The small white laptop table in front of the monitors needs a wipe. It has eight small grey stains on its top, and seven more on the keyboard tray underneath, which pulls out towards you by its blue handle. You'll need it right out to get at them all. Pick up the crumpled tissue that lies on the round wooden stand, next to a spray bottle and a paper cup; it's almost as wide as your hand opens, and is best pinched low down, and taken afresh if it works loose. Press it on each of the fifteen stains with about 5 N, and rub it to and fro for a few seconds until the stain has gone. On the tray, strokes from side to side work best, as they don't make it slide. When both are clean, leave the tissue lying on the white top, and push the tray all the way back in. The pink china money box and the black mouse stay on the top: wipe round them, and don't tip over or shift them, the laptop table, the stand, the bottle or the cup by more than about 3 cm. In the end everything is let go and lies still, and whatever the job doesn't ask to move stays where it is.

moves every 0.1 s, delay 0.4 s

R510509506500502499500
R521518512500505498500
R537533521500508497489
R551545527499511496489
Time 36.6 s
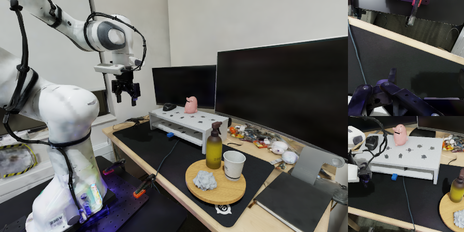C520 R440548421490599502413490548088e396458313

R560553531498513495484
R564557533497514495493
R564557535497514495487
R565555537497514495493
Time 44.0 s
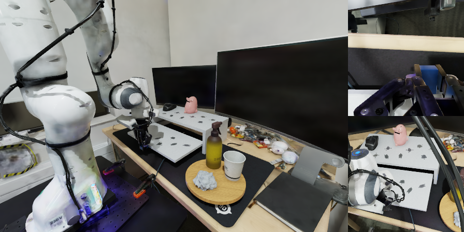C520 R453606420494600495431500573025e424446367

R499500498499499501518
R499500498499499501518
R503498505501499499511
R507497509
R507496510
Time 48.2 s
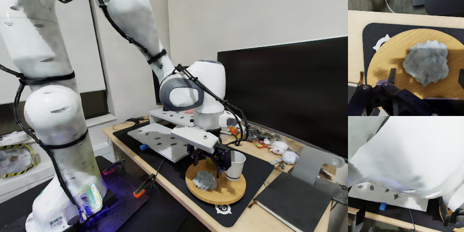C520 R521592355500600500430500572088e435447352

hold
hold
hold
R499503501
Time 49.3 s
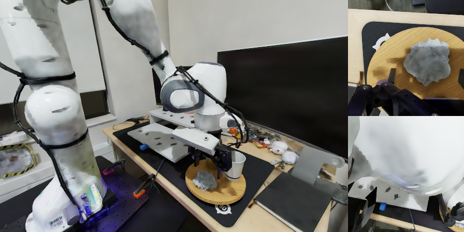C520 R522594356500600500431500572088e437448353

R498511502
R498512502
R499512502
R499512503
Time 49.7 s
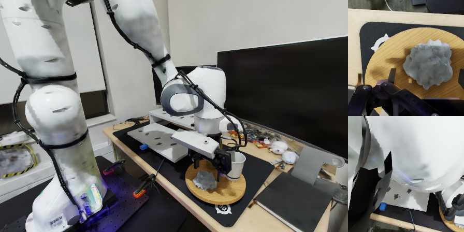C520 R522596356500600500431500572088e440448355

R500511502
R501511502
R501511502
R501511502
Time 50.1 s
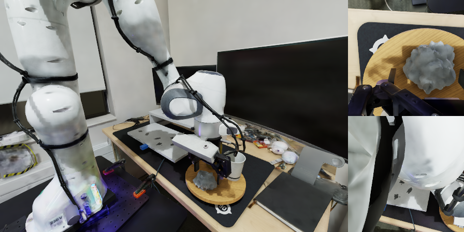C520 R522599356500600500431500572088e442449357

R500511501
R500511500
R500511500
R501511500
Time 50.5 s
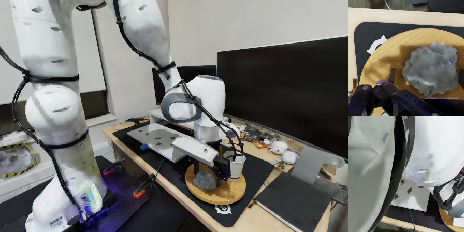C520 R522602356500600500431500572088e445450359

R501511499
R501512499
R500512499
R500509499
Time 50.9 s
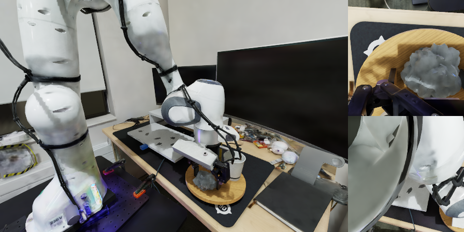C520 R522605357500600500430500572088e448452361

R500500500
hold
R500499500
hold
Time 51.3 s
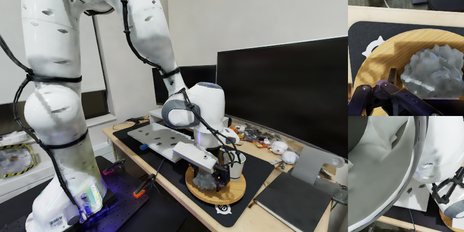C520 R522607357500600501430499572088e449453362

R499496500
R499492500
R498492500
R497492500
R496493501
R495494502
R495494502
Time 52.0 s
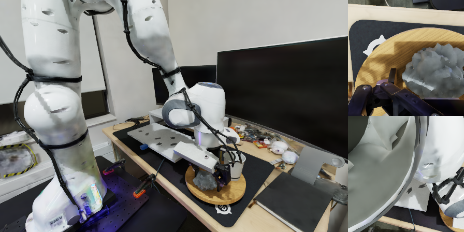C520 R523607356500600501430500571088e449453362

R495494502
R495495502
R494496502
R494498501
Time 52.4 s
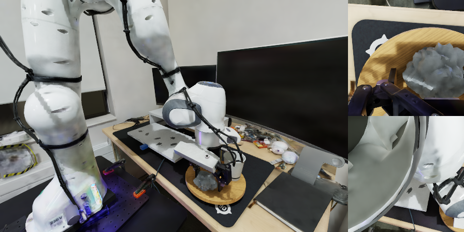C520 R523606356501600500430500571088e449452362

R495499500
R497500500
hold
hold
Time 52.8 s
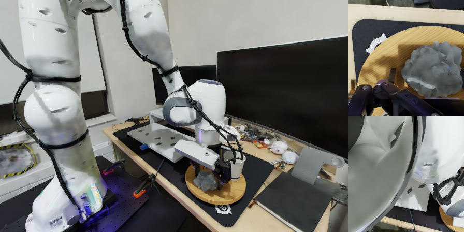C520 R523605357500600500430500572088e448452361

hold
hold
hold
hold
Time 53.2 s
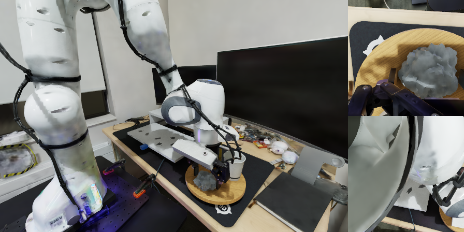C520 R522605357500600500431500572088e447451360

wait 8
R501501499501500500460
R501501500501499500460
R501501500501499500460
R501501501501499500460
R501501501501499500460
R501501501501500500460
hold
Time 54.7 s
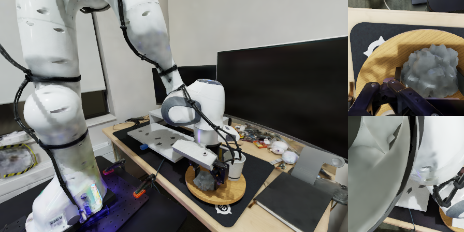C520 R522605356500600500431499572075e447451360

hold
hold
hold
R490493511
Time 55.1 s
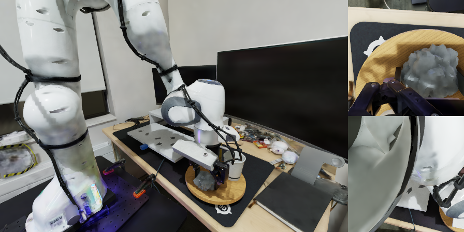C520 R522605356500600501430499572075e447451360

R479485522
R464473538
R450462550
R449460562
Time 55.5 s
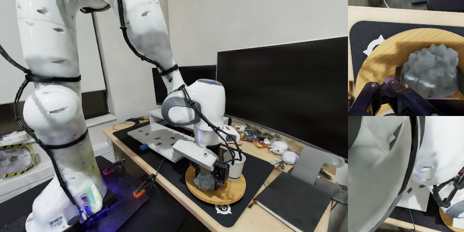C520 R522605357500600502430499572075e447451360

R452461570502501498490
R467473577502501498490
R480485580
R492495580
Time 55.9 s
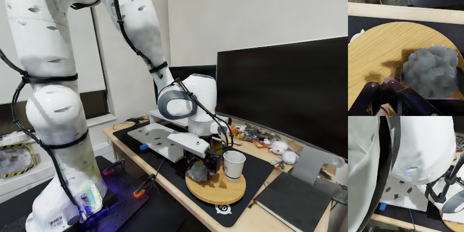C520 R516600366498600499429499571075e440449358

R499502580
R503509573498503500490
R504515566498503500490
R502522551498503500490
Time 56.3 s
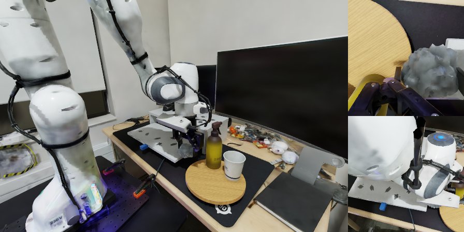C520 R507592389500600502429499570075e430446355

R501526539498503500490
R501524523499503500490
R503520512499503499490
R503515505500503498490
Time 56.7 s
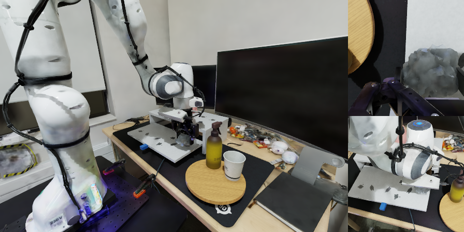C520 R507593411500600502429499570075e435448364

R502512502501503497490
R500511502501503497490
R498514500501502498490
R497514500
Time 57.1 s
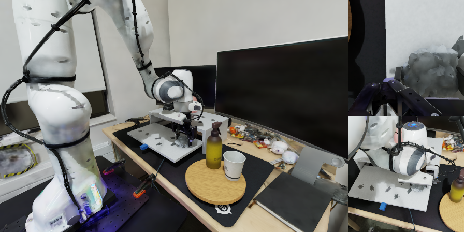C520 R506600418498600500429499570075e440451372

R497513499
R497513498
R497513498
R497513498
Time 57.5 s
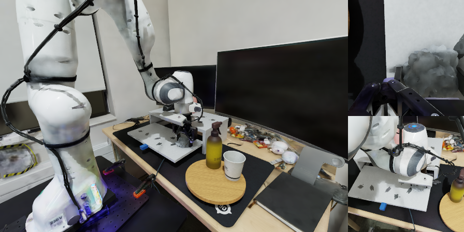C520 R507601418499600500430499571075e441451374

R497513497
R497513497
R497513497
R503513490
R510512483
R521512471
R531513461
R516513476
R496513497
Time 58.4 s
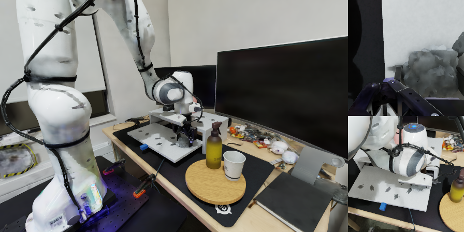C520 R507601419499600501430498572075e441452374

R476513518
R464512531
R477512515
R494512494
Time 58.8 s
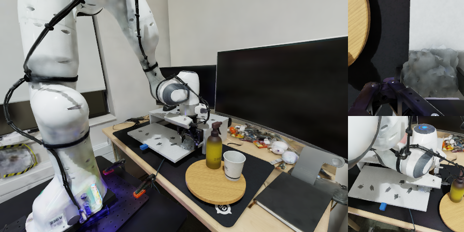C520 R513601413499600502431498572075e443452373

R512513471
R525512459498502499490
R511512473
R493513493
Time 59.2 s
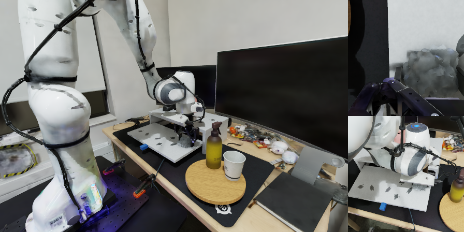C520 R509601419499600502430498571075e442452374

R474512516
R462512529
R476512513
R493512492
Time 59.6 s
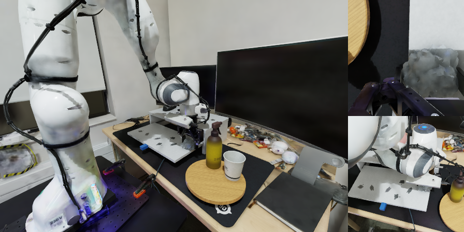C520 R513601413500600502431498572075e443452373

R512513470
R524512458
R510512472
R492512493
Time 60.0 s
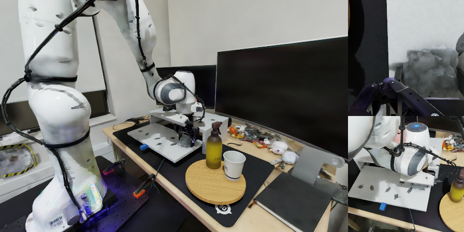C520 R509601419499600502430498571075e442452374

R473512516
R462511529
R476512513
R493512491
